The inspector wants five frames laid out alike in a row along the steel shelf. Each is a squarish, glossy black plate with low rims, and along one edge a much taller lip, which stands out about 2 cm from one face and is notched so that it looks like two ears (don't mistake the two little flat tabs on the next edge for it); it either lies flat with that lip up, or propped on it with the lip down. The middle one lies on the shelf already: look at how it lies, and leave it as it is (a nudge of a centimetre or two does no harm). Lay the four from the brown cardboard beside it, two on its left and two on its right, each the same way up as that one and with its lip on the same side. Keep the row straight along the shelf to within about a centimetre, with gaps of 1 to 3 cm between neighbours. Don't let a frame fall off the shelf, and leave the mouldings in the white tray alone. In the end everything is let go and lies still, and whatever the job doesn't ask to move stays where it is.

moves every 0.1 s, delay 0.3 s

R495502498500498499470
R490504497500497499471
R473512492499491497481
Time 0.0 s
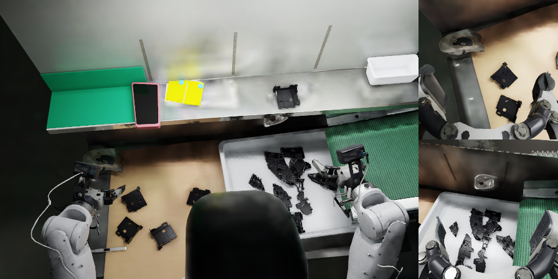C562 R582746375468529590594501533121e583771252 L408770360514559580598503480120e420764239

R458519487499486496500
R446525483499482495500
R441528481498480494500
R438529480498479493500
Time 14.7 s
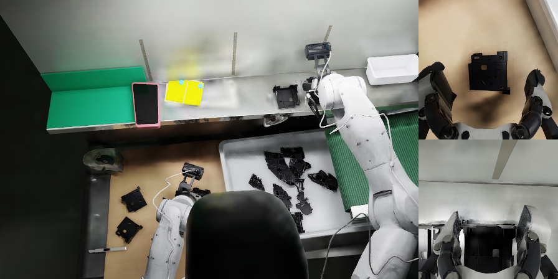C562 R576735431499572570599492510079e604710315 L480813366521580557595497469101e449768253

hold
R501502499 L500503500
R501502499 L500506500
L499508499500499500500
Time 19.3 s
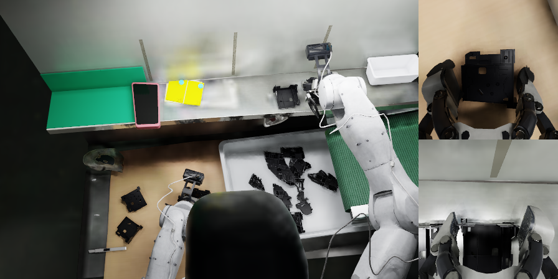C562 R577735431500572569599492509087e605710314 L480824365521579558596496471079e448768252

R499477500 L500476501
R497472491503495500500 L501470503499500492490
R497472481505492499500 L502467504498499486490
R493478463509488497500 L499466508496498478490
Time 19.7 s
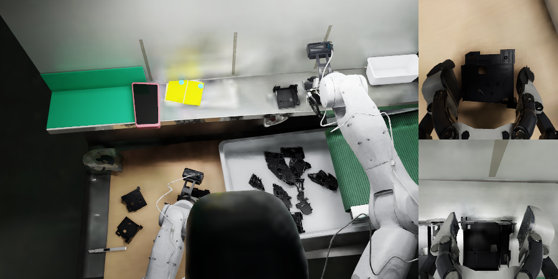C562 R577733430500573568599492509086e605709314 L480820365520580557596496471079e448768252

R485485449512483496500 L501465509495498471490
R474494444512479496500 L497466511495497469490
R468498446512478498500 L498467511495497468490
R455504458511477500500 L498469511494497468490
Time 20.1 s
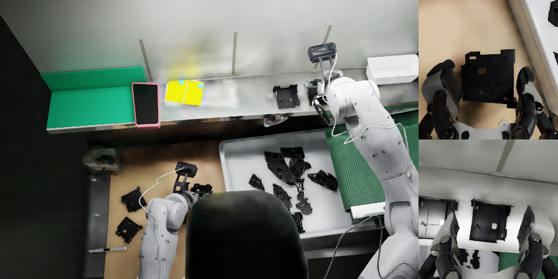C562 R574723419492567574597488521086e614708307 L482809366540575553591470472079e449768254

R448508469510477500500 L498469510493498468490e491497517
R438510478510477502500 L499468510493498467490e488497516
R436511483509477504500e495519503 L496472510493498469490
R433513484507476506500e490524509 L498471509493498469490
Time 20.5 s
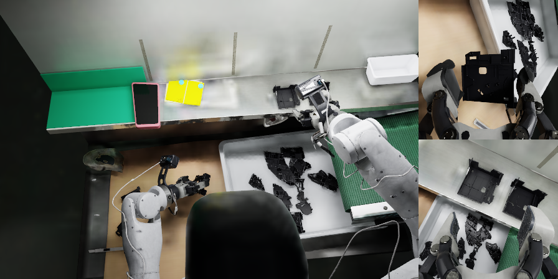C562 R559722400468554578585481548086e626712291 L483795369570552549567429478079e450767259

R432512484506476508500 L500470509493498468490
R433512485505477509500 L501469509493498467490e494497510
R434512486505477510500 L501470509493498467490e492498508
R433512485503476512500 L500474508493499469490
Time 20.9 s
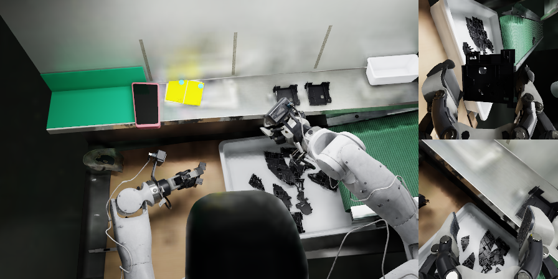C562 R532726392440542568566478572086e624718292 L482782372586518548528405487079e448766265

R434512486502477512500 L502472508493500468490
R435513487500478513500e459532524 L501469509493499467490
R436513487499478514500e452532523 L501469509493499468490e510498503
R446514491498481514500 L501473507494499471490e506499500
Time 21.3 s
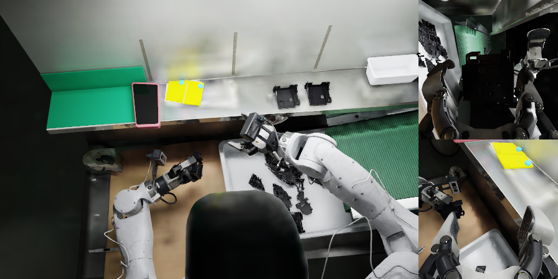C562 R505730384415527545541481589086e615727299 L483770375584480550480402496079e448764268

R457515495498484512500 L504480505495500476490
R475513499498491507500 L504488503496500485490
R488508501498496504500 L503493502498500492490
R496501501 L499496501e493502498
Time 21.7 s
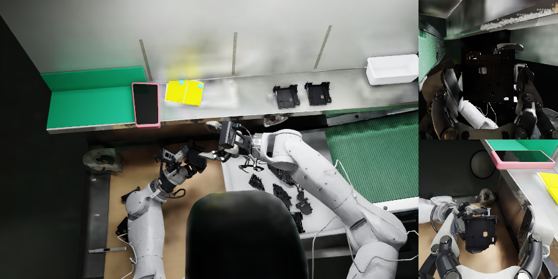C562 R481735377402511516515486598086e599737308 L482757379568450554440420502079e452763271

R498500501 Le491502498
L502502499
hold
hold
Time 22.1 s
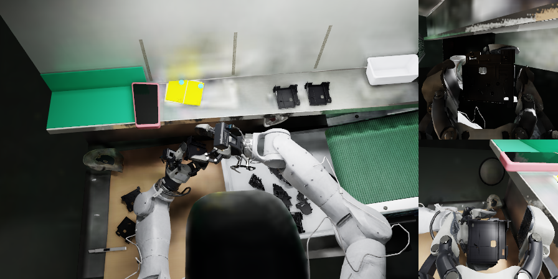C562 R476738377401506510509489599086e592739310 L483754379561443555430428503079e455763271

hold
hold
hold
hold
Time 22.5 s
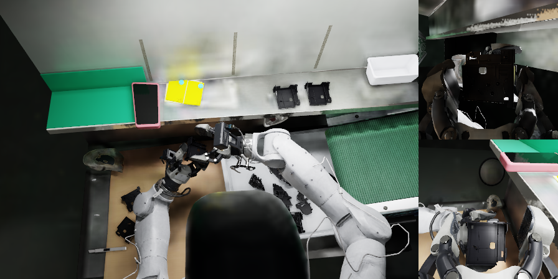C562 R476738377401506510509489599086e592739310 L483755379562444555431428504079e453763270

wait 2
R499501500501500500519
R499503500501500500519
R496509500500500500512
R493513500
R491516499
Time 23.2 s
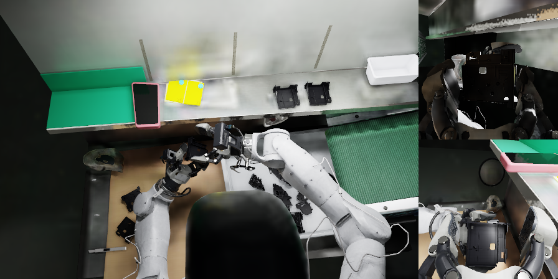C562 R476739377401506510509488599097e592739310 L483755379562444555431428504079e453763270

R491516500
R492514500e495498503
R493511500e497497504
R496506501
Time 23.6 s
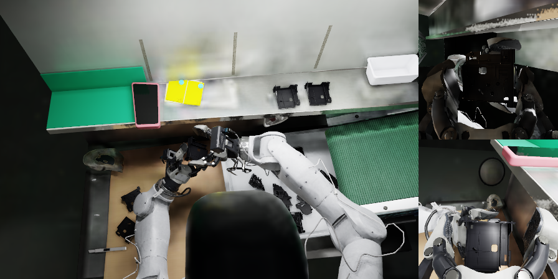C562 R473743377401506510509488599104e589741310 L483755379562444555431428504079e453763270

R498502502
hold
hold
hold
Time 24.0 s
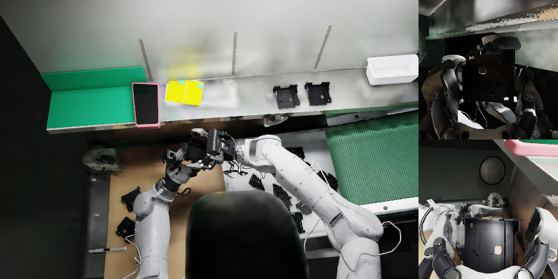C562 R471747377401506510509489599104e588741311 L483755379562444555431428504079e453763270

hold
R500499500500500500460
R500499500500500500460
R500500500500500500460
R500500499500500500460
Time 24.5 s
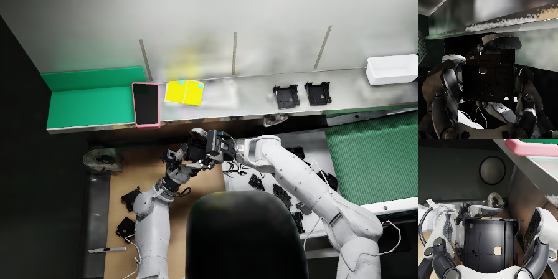C562 R471747377401506510509488599098e588740311 L483755379562444555431428504079e453763270

R500500499500500499460
R499500499500500500460
hold
hold
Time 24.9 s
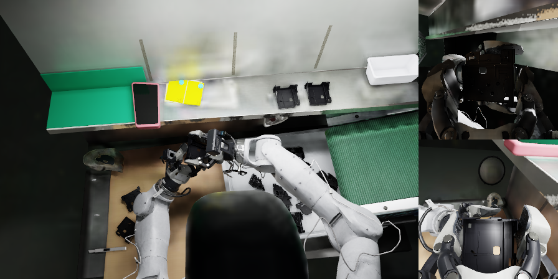C562 R471747377401506510509488599079e588740311 L483755379562444555431428504079e453763270

hold
L501501500500500500522
L501501500500500500522
L501500500500500500519
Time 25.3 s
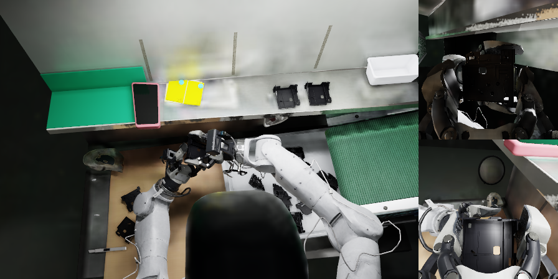C562 R471747377401506510510488599079e588740311 L483754379562444555431428504079e453763270

L500499500500500500505
hold
hold
hold
